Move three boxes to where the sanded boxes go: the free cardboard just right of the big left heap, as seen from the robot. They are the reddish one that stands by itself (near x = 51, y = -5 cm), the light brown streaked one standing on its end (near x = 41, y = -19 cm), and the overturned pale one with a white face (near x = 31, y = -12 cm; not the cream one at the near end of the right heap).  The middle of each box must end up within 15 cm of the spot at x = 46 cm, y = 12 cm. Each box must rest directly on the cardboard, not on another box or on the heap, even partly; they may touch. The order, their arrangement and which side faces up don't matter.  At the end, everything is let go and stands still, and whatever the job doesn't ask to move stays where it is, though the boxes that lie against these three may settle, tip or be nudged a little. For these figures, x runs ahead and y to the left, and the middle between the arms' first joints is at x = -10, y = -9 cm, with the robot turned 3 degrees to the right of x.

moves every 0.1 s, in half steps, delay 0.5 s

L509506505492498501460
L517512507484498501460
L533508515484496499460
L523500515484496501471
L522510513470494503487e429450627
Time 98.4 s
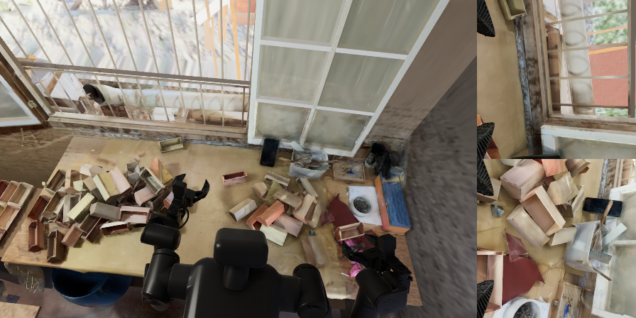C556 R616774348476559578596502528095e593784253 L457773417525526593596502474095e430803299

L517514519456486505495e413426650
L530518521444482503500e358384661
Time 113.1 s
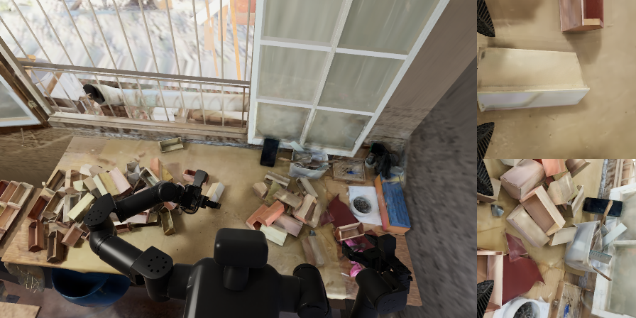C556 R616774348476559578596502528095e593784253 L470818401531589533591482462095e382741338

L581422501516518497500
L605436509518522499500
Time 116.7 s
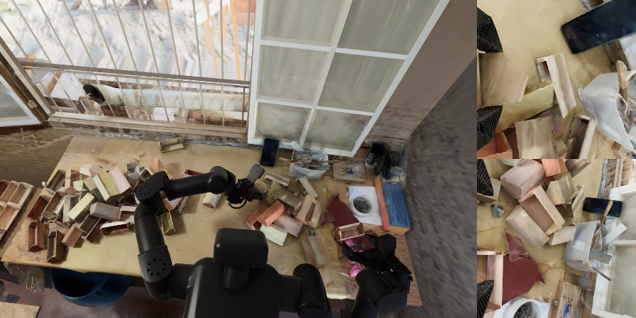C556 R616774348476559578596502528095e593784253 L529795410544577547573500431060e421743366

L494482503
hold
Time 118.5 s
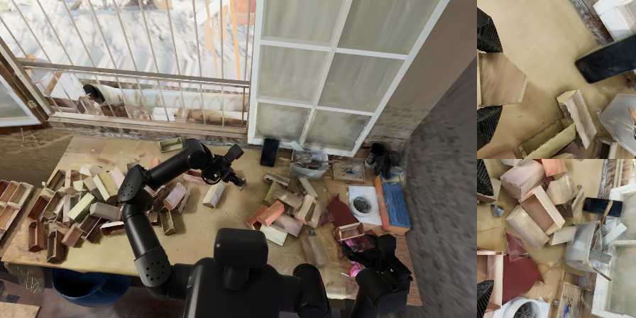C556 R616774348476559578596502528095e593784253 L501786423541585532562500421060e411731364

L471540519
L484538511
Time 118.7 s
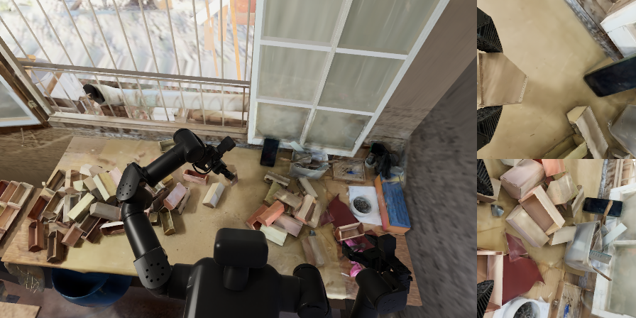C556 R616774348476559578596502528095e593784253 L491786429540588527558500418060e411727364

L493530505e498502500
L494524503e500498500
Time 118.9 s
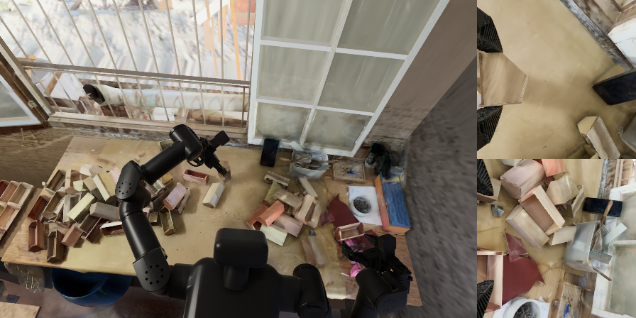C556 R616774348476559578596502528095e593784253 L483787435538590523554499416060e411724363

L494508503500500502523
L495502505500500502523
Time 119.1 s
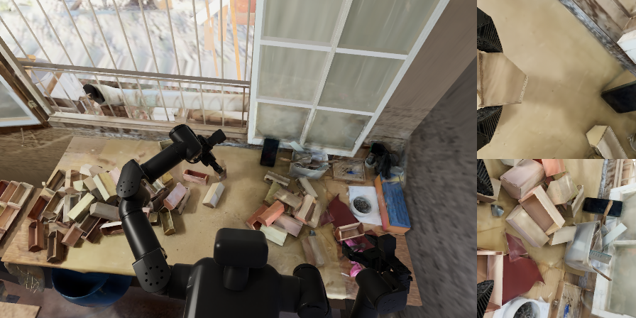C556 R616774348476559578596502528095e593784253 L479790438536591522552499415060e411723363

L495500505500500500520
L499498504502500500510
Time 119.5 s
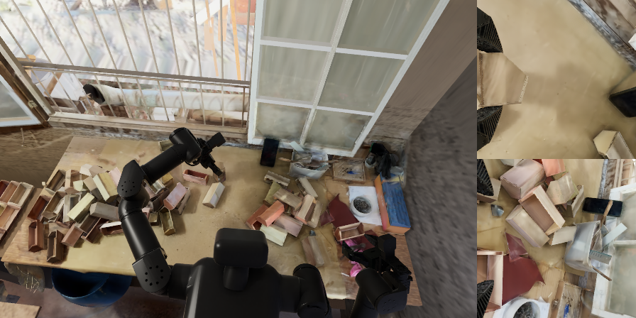C556 R616774348476559578596502528095e593784253 L478796438536591521552499415060e411724363

hold
hold
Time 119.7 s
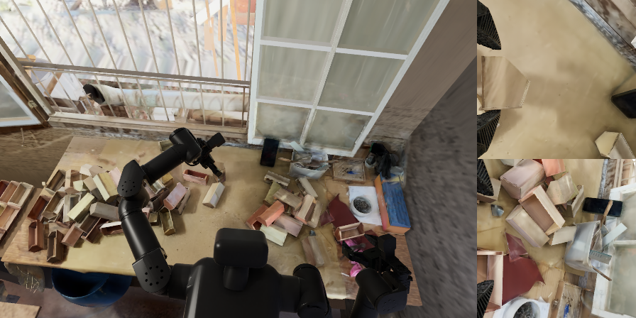C556 R616774348476559578596502528095e593784253 L478796438536591521552499415076e411724363

hold
L491480495
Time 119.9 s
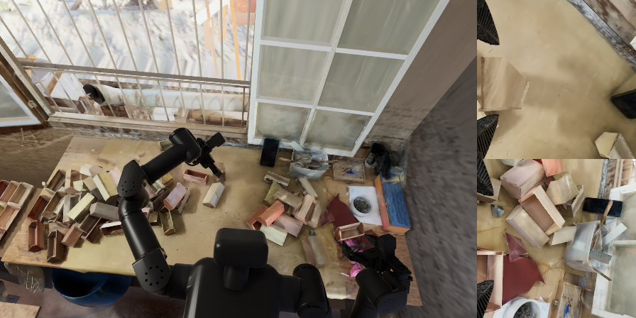C556 R616774348476559578596502528095e593784253 L478796439536591521552500415082e411724363

L484460490
L480436489
L478424487
L478414489
L480410491
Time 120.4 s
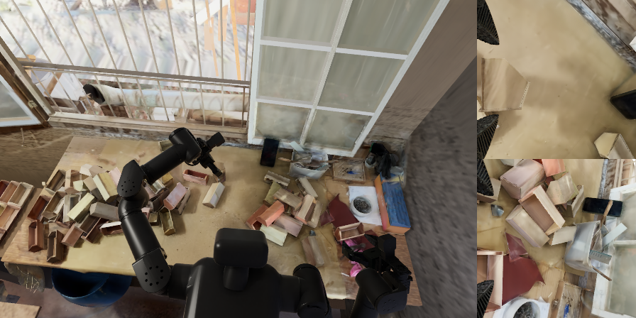C556 R616774348476559578596502528095e593784253 L477795438536591521552500415082e410723363

L483420495
L485432496
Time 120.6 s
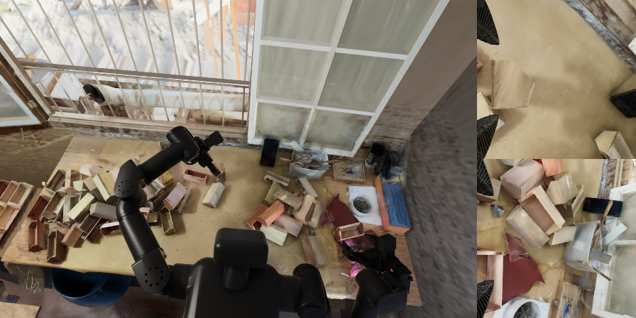C556 R616774348476559578596502528095e593784253 L475791437535591521552500415082e409721362

L490464500
L496488503
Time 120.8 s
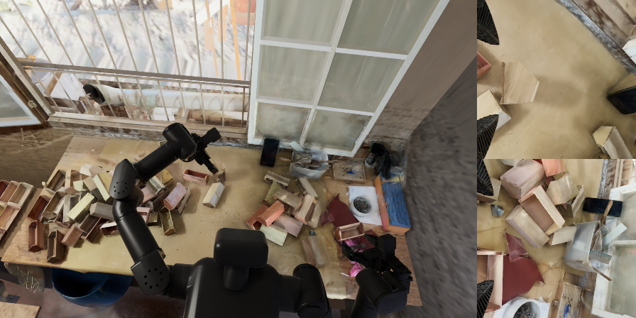C556 R616774348476559578596502528095e593784253 L473785436536591521552499415082e407718361

hold
hold
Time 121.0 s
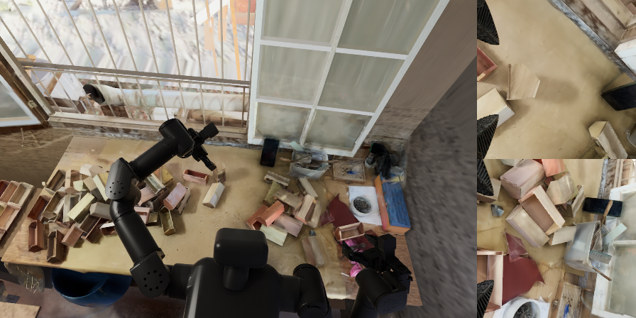C556 R616774348476559578596502528095e593784253 L471774434536591521552499415082e406713359

hold
hold
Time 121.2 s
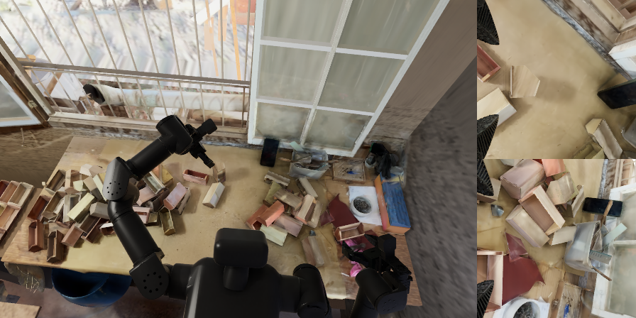C556 R616774348476559578596502528095e593784253 L470769434536591521552500415082e406710358

hold
hold
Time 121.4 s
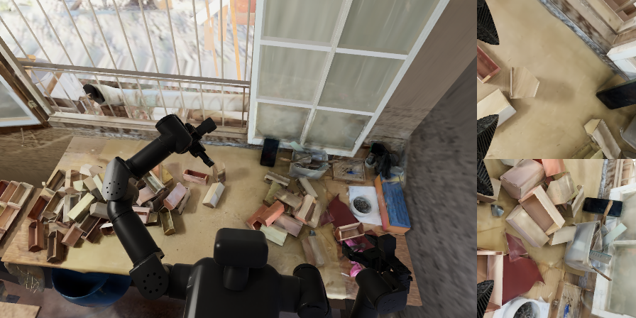C556 R616774348476559578596502528095e593784253 L470768434536591522552500415082e406709358

hold
hold
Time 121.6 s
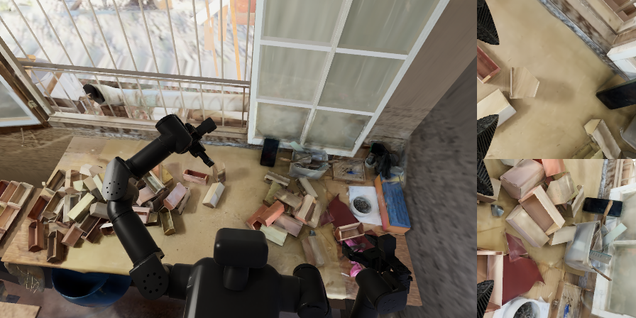C556 R616774348476559578596502528095e593784253 L470768434536591522552500415082e406709358

hold
hold
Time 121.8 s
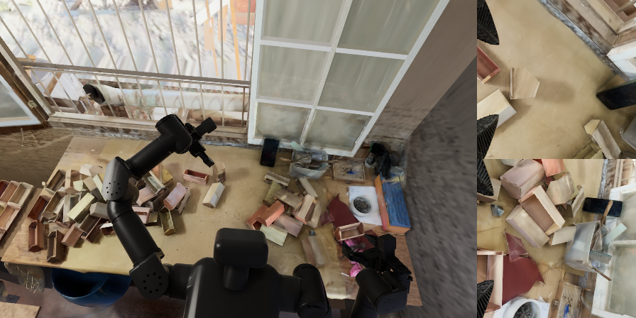C556 R616774348476559578596502528095e593784253 L470768434536591522552500415082e406709358

hold
hold
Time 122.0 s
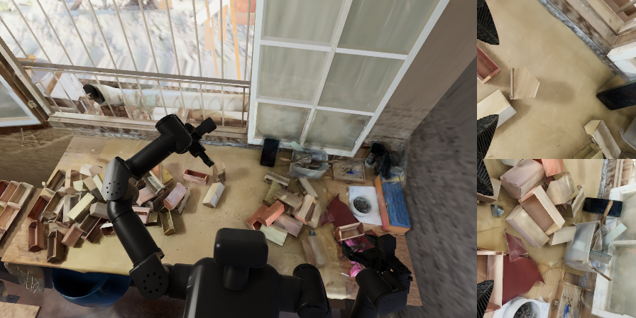C556 R616774348476559578596502528095e593784253 L470768434536591522552500415082e406709358

hold
hold
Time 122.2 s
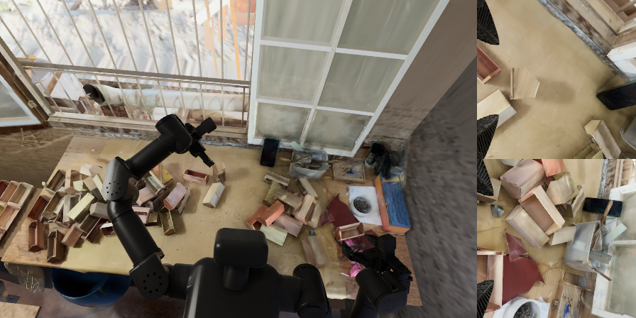C556 R616774348476559578596502528095e593784253 L470768434536591522552500415082e406709358

done
